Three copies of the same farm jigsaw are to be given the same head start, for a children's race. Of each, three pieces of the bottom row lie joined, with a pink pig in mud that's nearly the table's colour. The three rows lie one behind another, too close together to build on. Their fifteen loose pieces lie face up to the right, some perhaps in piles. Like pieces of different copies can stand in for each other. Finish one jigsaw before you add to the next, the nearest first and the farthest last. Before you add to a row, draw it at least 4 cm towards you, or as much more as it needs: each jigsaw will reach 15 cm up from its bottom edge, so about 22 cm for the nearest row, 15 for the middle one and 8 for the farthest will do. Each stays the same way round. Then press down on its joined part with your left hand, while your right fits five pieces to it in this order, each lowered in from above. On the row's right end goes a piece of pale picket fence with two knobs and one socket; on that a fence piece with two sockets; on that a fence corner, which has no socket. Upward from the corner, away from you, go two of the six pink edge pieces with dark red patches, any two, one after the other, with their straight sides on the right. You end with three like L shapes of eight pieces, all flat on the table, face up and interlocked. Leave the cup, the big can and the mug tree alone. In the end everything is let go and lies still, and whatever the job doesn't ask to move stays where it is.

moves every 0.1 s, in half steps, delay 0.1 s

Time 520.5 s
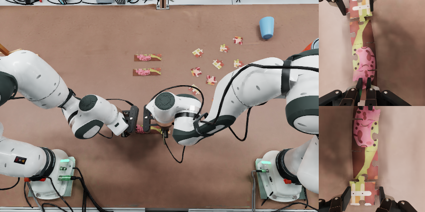C569 R506757320500600500499500600054e592612305 L468759320536593497487502401012e395604314

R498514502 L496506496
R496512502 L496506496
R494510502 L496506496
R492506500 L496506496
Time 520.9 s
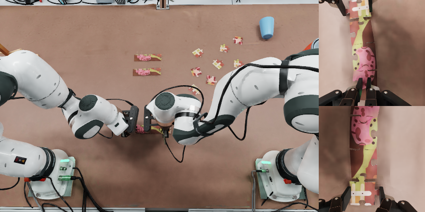C569 R507759321501600500499500600054e592613306 L468759320536593497487502401012e395604314

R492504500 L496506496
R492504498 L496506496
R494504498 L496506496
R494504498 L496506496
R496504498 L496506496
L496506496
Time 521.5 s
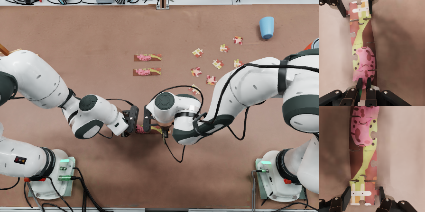C569 R506759321500600500499500600054e591613306 L468759320536593497487502401012e395604314

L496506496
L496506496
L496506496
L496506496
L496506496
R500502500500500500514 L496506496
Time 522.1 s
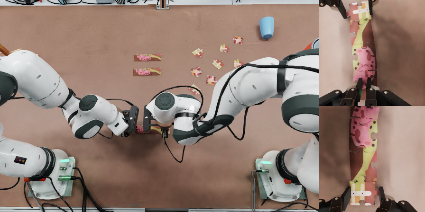C569 R506760321500600500499500600054e591614306 L468759320536593497487502401012e395604314

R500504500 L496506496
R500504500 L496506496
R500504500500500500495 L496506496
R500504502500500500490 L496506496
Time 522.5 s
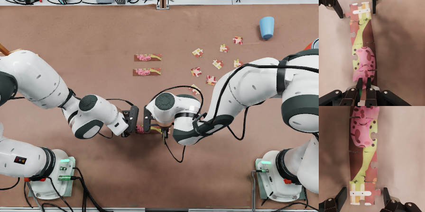C569 R506760321500600500499500600068e591614306 L468759320537593497487502401012e395604314

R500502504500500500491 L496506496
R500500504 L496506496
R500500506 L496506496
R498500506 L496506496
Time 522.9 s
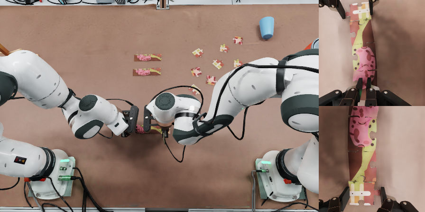C569 R506760321500600500500500600058e591614306 L468759320537593497487502401012e395604314

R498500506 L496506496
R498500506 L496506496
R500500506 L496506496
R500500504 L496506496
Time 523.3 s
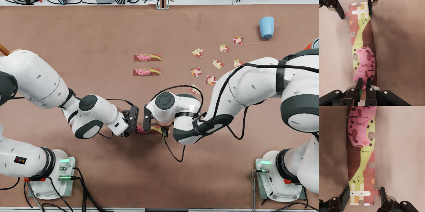C569 R506760322500600500500500600058e591614306 L468759320537593497487502401012e395604314

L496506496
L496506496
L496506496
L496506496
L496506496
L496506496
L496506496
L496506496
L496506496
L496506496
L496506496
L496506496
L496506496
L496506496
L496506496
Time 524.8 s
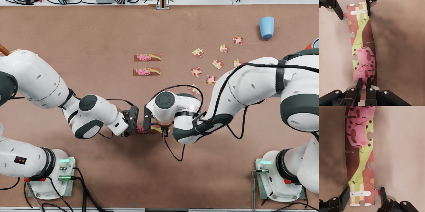C569 R506760322500600500499500600058e591614307 L468759320537593497487502401012e395604314

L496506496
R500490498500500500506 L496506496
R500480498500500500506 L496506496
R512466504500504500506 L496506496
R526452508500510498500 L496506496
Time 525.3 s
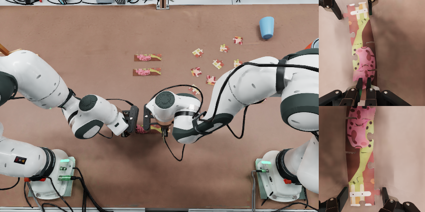C569 R506760322499600500499500600064e591614307 L468759320537593497487502401012e395604314

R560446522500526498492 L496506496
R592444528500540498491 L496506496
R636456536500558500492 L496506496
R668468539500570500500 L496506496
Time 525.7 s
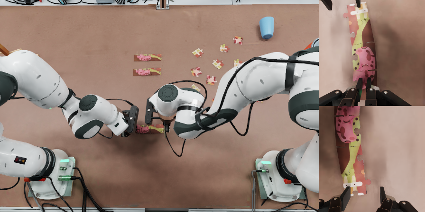C569 R511755327500600499509501600056e596611307 L468759320537593497487502401012e395604314

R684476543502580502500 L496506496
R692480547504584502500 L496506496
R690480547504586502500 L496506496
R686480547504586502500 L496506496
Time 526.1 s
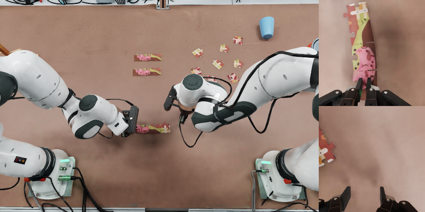C569 R535754337501600498543501590056e606603303 L468759320537593497487502401012e395604314

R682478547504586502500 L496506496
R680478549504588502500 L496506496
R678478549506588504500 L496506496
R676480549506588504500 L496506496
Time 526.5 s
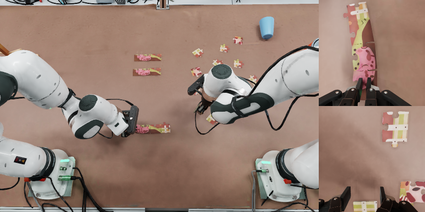C569 R561754346502600498575500566056e616599300 L468759320537593497487502401012e395604314

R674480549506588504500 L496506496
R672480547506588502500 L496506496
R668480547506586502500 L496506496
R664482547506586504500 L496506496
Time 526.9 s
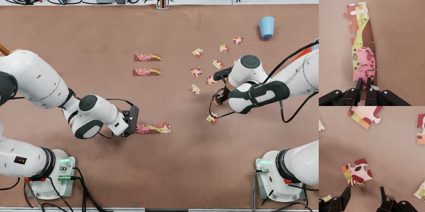C569 R587754356502600498595499532056e623596298 L468759320537593497487502401012e395604314

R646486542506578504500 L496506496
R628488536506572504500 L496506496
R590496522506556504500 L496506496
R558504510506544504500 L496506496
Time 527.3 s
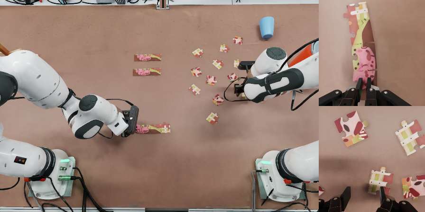C569 R610754365502600498600498497056e629596299 L468759320537593497487502401012e395604314

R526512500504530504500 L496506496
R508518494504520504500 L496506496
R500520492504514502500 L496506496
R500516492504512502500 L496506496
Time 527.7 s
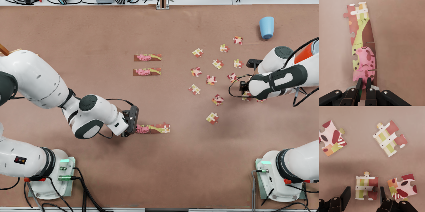C569 R616755366501600499599499487056e630596301 L468759320537593497487502401012e395604314

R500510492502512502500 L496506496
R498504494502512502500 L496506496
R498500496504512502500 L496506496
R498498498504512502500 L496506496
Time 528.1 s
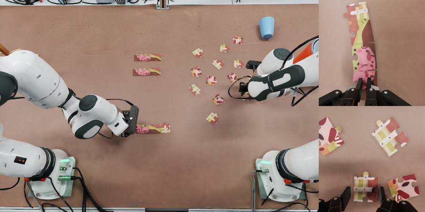C569 R616757366501600498599499487056e630597303 L468759320537593497487502401012e395604314

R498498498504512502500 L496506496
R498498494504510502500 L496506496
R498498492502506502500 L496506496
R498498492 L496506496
